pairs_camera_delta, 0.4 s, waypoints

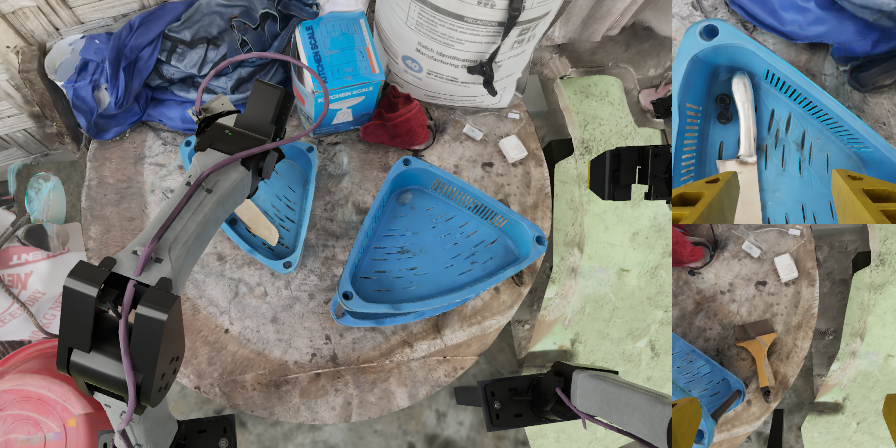R 389 -68 613, -9 -15 98, 99 -6 9, 94. L -159 -112 791, -28 -16 95, 79 -59 14, 48. Camera 832, 7 -33 -94

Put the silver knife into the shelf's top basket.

R: position x=+0 y=+0 z=+0 | L: position x=-22 y=+15 z=+11 rotation rx=-4.9 ry=-6.5 rz=-2.8 grip=+1
